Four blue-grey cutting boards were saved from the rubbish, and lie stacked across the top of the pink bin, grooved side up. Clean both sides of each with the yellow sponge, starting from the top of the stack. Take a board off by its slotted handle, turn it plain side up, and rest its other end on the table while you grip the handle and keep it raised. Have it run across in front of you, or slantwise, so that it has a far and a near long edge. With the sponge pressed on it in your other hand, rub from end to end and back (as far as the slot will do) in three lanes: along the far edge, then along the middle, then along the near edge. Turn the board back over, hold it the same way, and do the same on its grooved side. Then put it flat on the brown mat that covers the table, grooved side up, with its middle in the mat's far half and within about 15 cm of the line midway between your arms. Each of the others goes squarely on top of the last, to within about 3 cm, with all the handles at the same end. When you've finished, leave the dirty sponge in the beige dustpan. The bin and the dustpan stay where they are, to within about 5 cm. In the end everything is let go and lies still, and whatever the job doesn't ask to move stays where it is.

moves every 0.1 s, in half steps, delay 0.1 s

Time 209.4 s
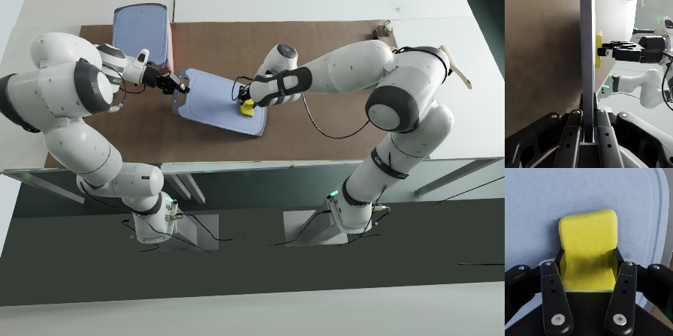C569 R500754418463593506592537492051e583626344 L434731423590541484540409495009e391627344

R556548342494498494490
R486520336492496494490
R398498386492496496490
R334488440490498498490
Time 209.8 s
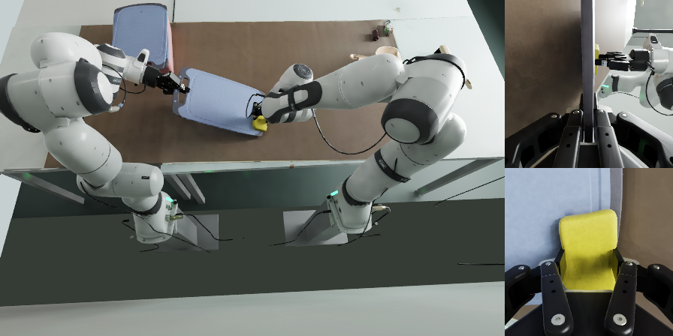C569 R504757402464593506593536492051e587624338 L434731423590540484540409495009e391627344

R278470486492500498490
R236460516490500500490
R216452530492500500490
R210450536494500498490
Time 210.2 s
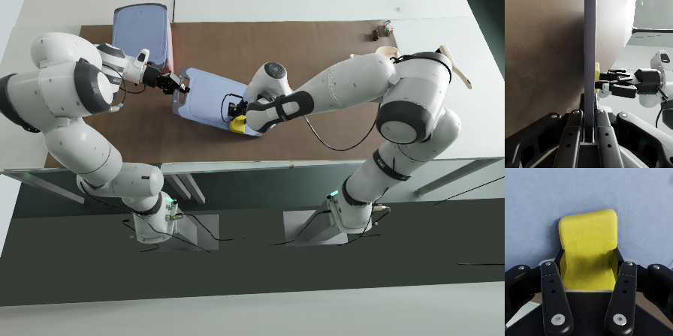C569 R474745400463593506593537493051e580627342 L434731423590540484540408495009e391627344

R234456534
R262464532498502496490
R340486522498502494490
R408504512500502494490
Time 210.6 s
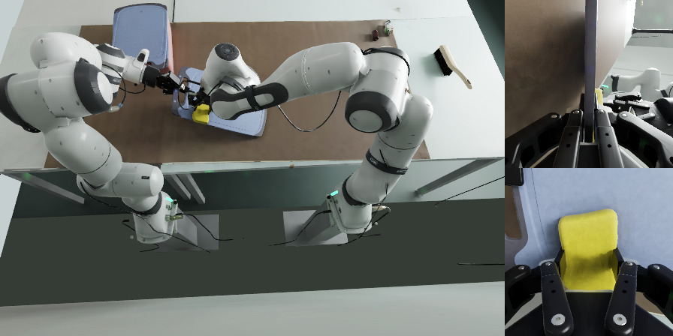C569 R440733403464593504593537492051e567633351 L434731423590540484540408495009e391627344

R512530496500502492490
R588548484500500492490
R662572474500500492490
R728594464500500490490
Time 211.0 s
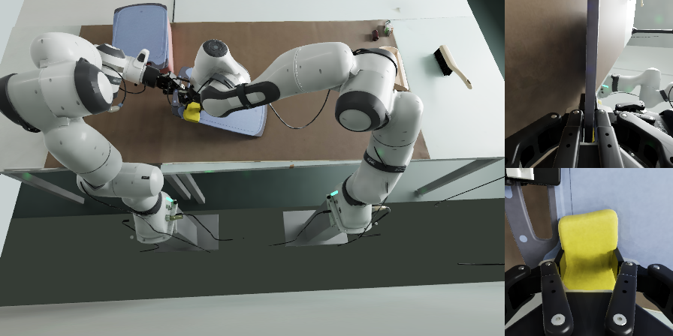C569 R442734403462592504592538493051e567633350 L434731423590540484540408495009e391627344

R782614460500500486490
R810626458500500486490
R806628458500500486490
R790626458498500488490
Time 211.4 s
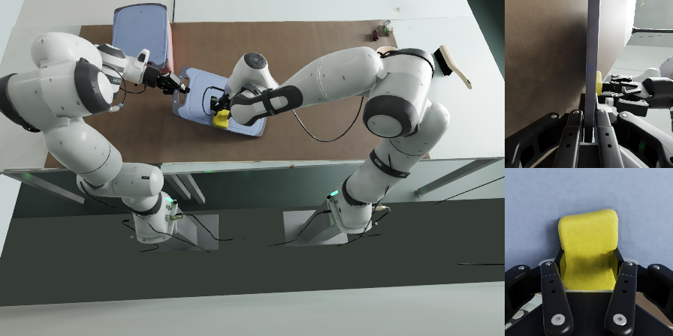C569 R482748400463593505592538492051e582626340 L434731423590540483540408495009e391627344

R734604462498500490490
R684586466498500492490
R602566480498500496490
R536550494
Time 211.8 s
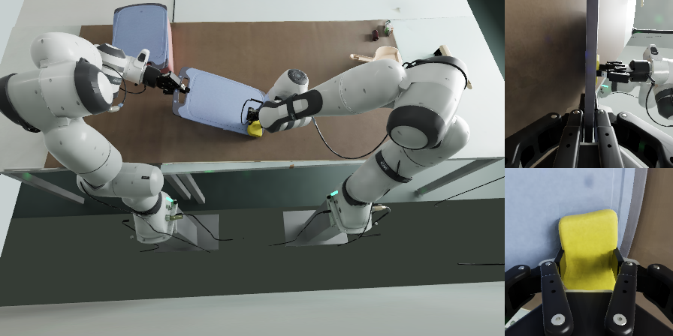C569 R506759398464593506593537492051e589623335 L435731423590540483540409496009e391627344

R504534496
R494528496 L496502500
R496528496 L496504500
R496528496 L496504500
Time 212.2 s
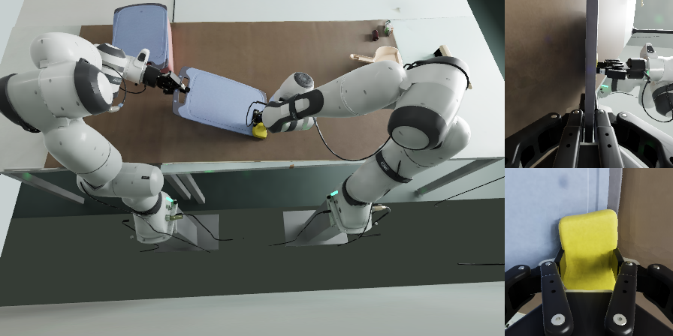C569 R506759398464593506593537492051e590623334 L434731423590540484540408496009e391627343

R496528496 L496504500
R496528496 L498504500
R496528496 L498502500
R496528496 L496504500
R496528496 L498502500
R496528496 L498502500
R496528496 L498504500
R496526496 L498502500
R496526496 L498502500
R496528496 L498502500
R496528496
R496526496
R496526496
R496526496
R496526496
R504512496
R514498498
R544464506 L498486500
R576430514 L498470500
R614414528 L498438496
R640404536 L498408492500504500492
R656416540 L506392494500502496492
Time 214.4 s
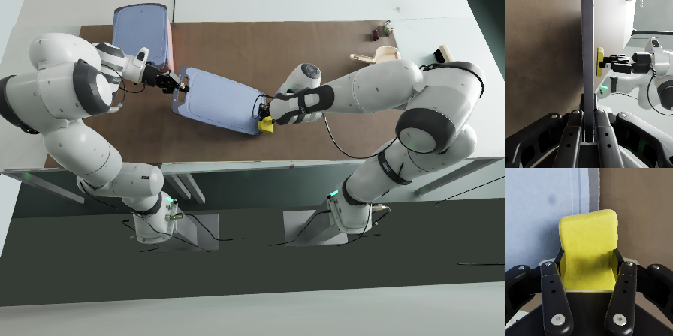C569 R520750406465593505593535491051e598623327 L434726424590542485541409496008e390626340

R662432542 L516384496500502492492
R658450544 L540420522496492486492
R652464546 L562456548492482480492
R632474542 L590482588494470474492
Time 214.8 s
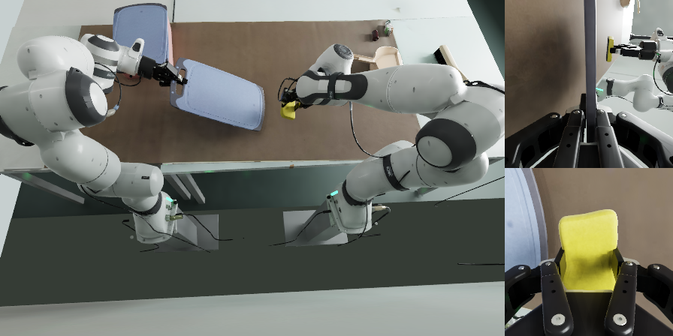C569 R544743415464593507593536491051e606623319 L437719428591540492540408499008e391625336

R612480536 L610500618498460470492
R578482522 L620506638500456470492
R554482514 L624506648504454472492
R530484504496494500490 L626508654510454472492
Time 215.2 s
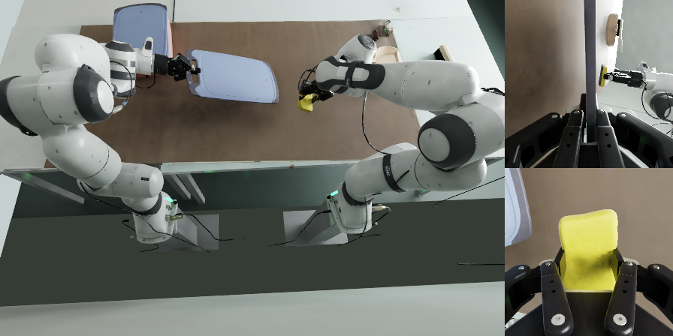C569 R556742421464593507593536491051e608623318 L452724447593532518530405510008e395627343

R516486498496494500490 L630506660512452474492
R510488494 L628506660514452474492
R508488492 L626508656516452478492
R508490492 L612510640516458480492
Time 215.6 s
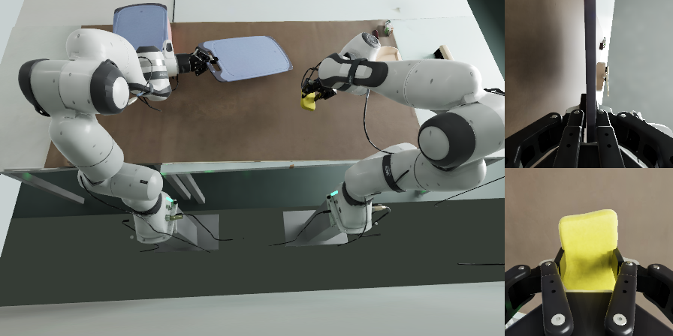C569 R557742421464593506593536492051e608623318 L466729465587525542521403514008e400631353

R506490494 L602514626516464482492
R504490496 L582520600516474484492
R500492496 L568526580516482484492
R496496496 L546538552514490488492
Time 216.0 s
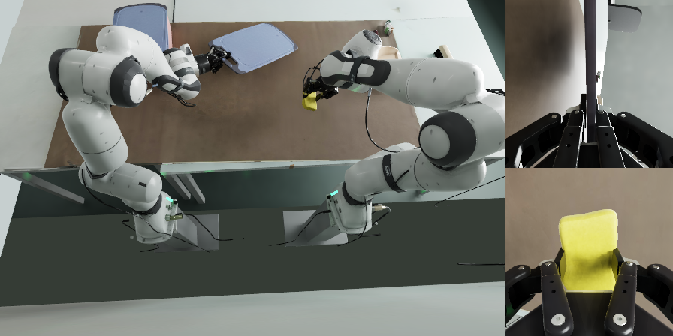C569 R558741421465593504593536492051e609623318 L476738477579521558515402515008e407637363

R496498496 L532546532512496490492
R496500496 L526536520510500492492
R498502496 L522532512508502496492
R498502496 L520518514508502496492
